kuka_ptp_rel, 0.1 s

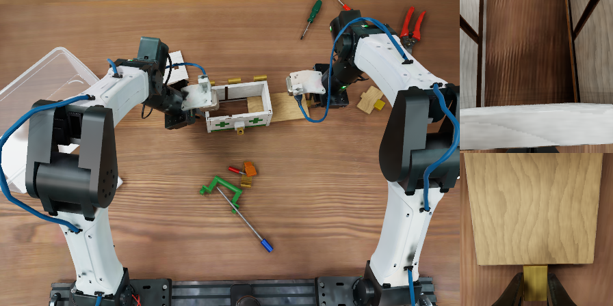R joints 5 133 102 -58 -12 -92, 438 -185 18, -1 22 -98, 100 9 1, 16. L joints -10 126 83 -39 34 76, 404 93 19, 3 -57 -82, -100 -6 0, 0. Camera 62 27 786, 31 0 -95, -2 -100 0

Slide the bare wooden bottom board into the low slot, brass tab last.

R: PTP_REL {A1 0.19, A2 0.08, A3 0.11, A4 -0.24, A5 0.06, A6 0.45}
R: GRIP(14.0)
L: PTP_REL {A1 0.01, A2 0.00, A3 0.00, A4 0.00, A5 -0.09, A6 0.00}
